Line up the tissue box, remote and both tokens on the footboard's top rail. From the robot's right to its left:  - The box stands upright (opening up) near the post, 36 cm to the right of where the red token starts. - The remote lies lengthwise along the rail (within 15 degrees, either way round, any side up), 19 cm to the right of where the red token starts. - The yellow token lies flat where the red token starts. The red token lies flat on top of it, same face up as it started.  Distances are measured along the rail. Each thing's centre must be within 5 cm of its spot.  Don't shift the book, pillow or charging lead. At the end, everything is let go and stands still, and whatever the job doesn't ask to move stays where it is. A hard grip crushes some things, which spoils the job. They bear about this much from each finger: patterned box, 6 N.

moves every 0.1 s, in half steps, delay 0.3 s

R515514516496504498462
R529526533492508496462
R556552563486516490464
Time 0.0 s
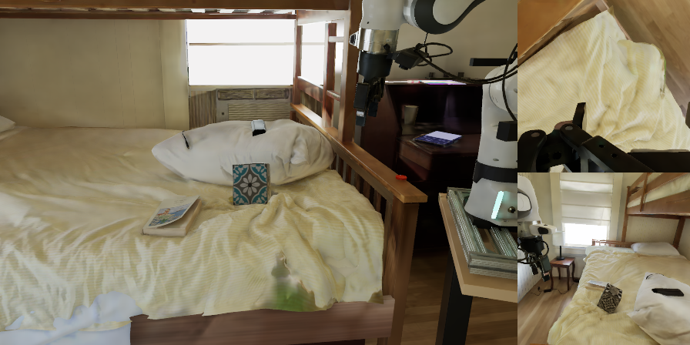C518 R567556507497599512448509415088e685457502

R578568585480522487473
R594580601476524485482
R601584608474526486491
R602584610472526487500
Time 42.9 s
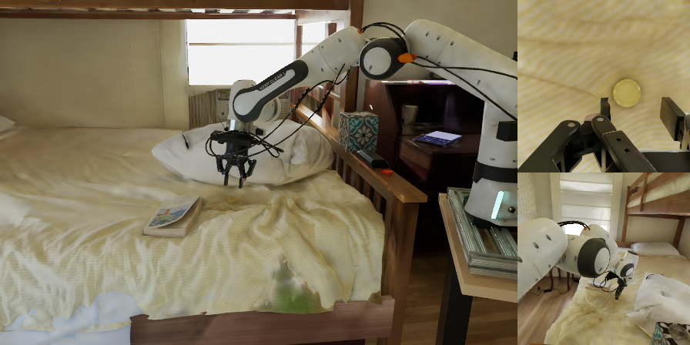C518 R479626589489598485405494531050e586517549

hold
R495520496
R494538494
R491558494
R487572494
R483570499
R476560504
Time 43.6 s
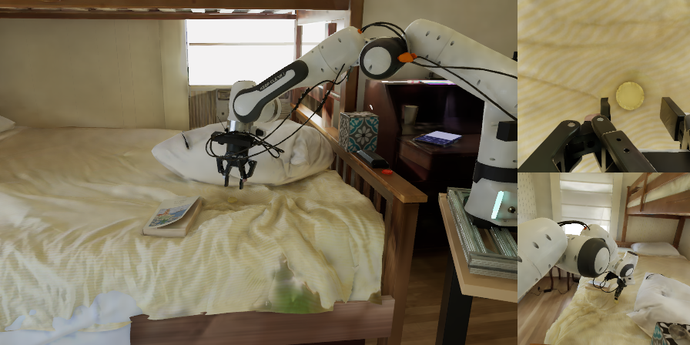C518 R479628588490598485405495531050e586518549

R472540509
R472524512503502505500
R472514512503502505500
R476512511
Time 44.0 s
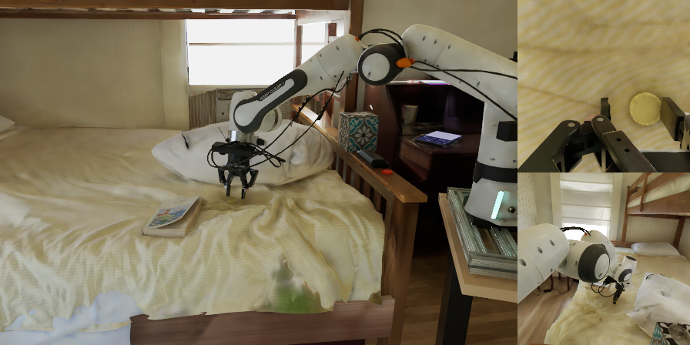C518 R481635586492598483405497531050e585521549

R479512509
R481514508
R483512507
R484506508
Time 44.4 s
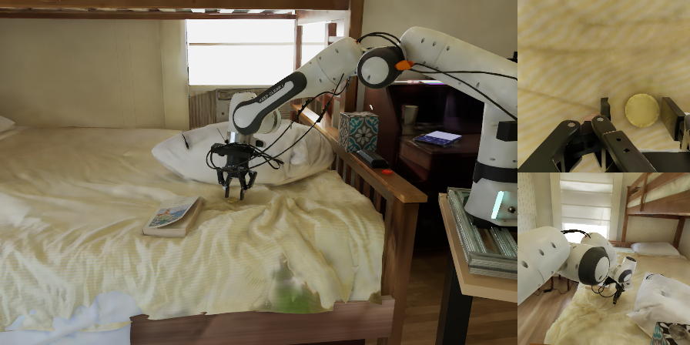C518 R479636586491598484405496531050e585524549

R486498507
R489496505
R493494504
R497494502
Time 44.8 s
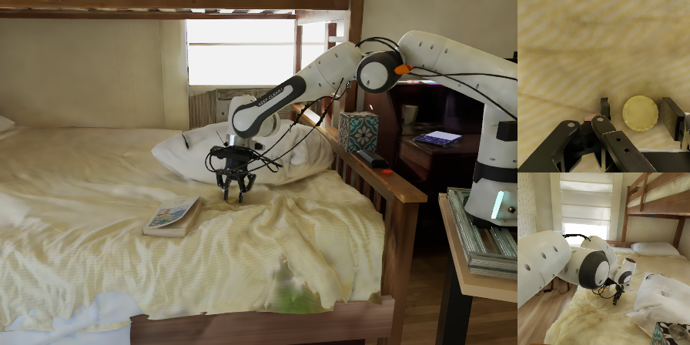C518 R478639587490598484405496532050e585527549

R499494503
R503496501
R503498501
R504498499
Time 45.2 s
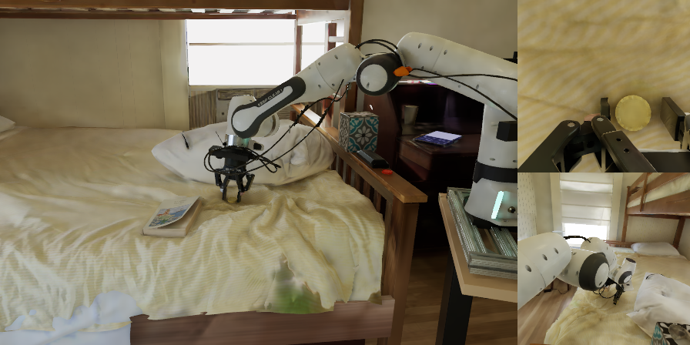C518 R477638587489598485405494532050e584528549

R504498499
R504498499
R504498499
R504498499
R504498499
R504498499
R503498498
R503498498
R503498498
R503498498
R504498499
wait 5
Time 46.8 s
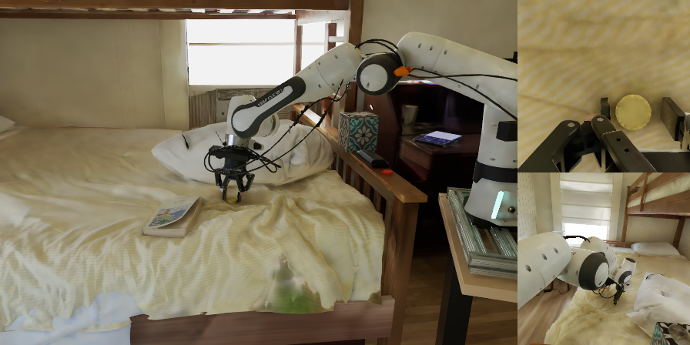C518 R477638587489598485405495532050e584528549

hold
hold
hold
R498500501500500500460
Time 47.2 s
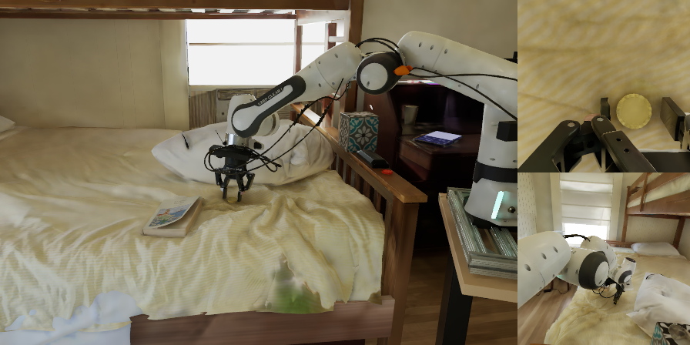C518 R477638587490598485405495532050e584527549

R500500500500500500460
R500500500500500500460
R500500500500500500461
R500500500500500500470
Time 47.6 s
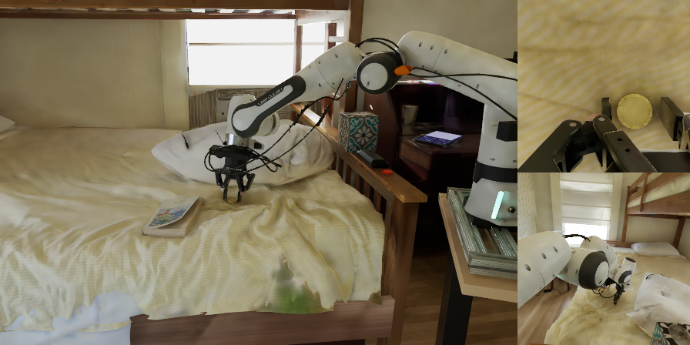C518 R477638587490598485405495532043e584527549

R500500500500500500470
R500474500500500500470
R500450500
R517414496500496500490
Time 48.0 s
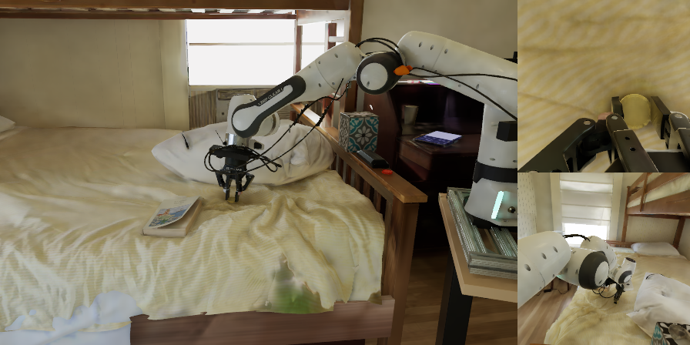C518 R477638587490598485405495532030e584527549

R536388488499492498490
R576376474498484497490
R613372461495476496490
R649384449494466494490
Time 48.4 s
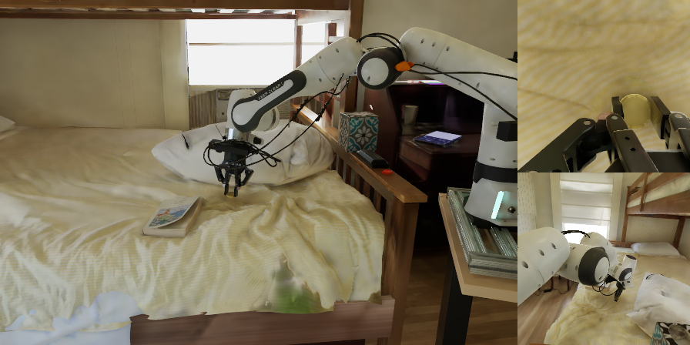C518 R477631588488598485405494532030e585521549

R670396442495462496490
R685418435493456497490
R689434430494452499490
R689448430496448501490
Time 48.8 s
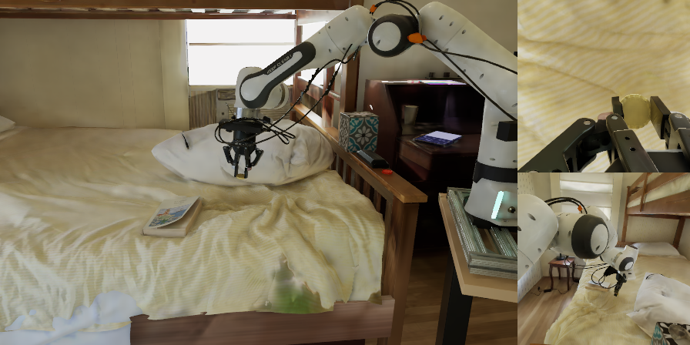C518 R488614585492598483403496523030e592500547

R685454432494448502490
R680456436495448503490
R675454442496448505490
R670452445498448504490
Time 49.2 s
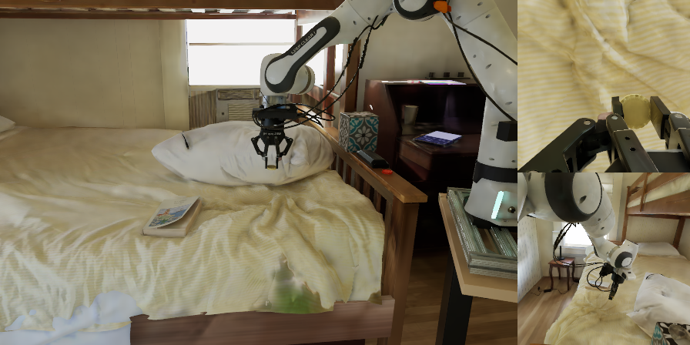C518 R514605576500598478400501503030e605478543

R668452446499448506490
R664450447499448506490
R664450447497448507490
R663448449496448505490
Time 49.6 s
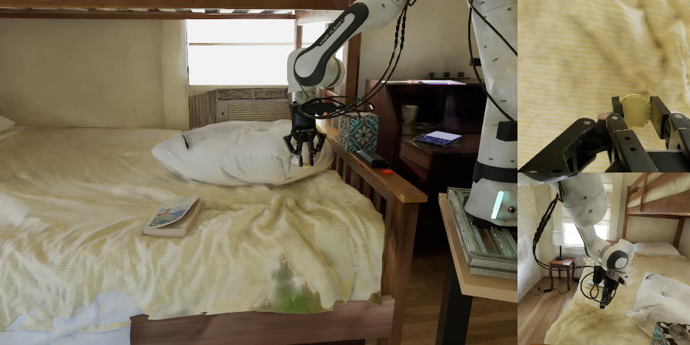C518 R541600567508596474402503480030e621465538

R664446451496448505490
R653454456498452504490
R644462460498458504490
R630480464501470504490
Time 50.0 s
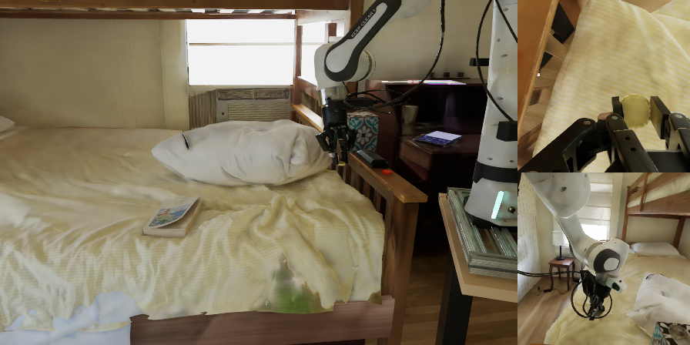C518 R566595558515595474410502457030e637456529

R619494469502480506490
R601508479503488508490
R585516487504492509490
R553528501505492511490
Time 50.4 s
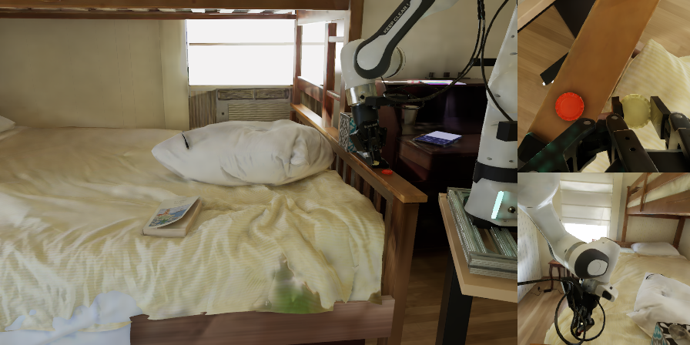C518 R589593549521594474418502443030e653452520

R529536507505494511490
R504534517505494511490
R488532522504494509490
R479518526503494508490
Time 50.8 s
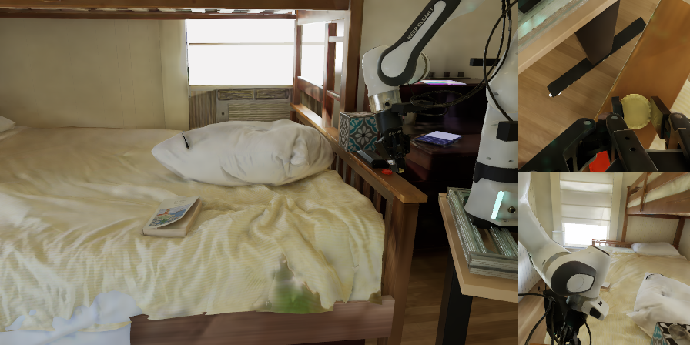C518 R605598544522594474419502441030e662452515

R474510527503494508490
R471504529502494506490
R470500527502494506490
R470498527502496506490
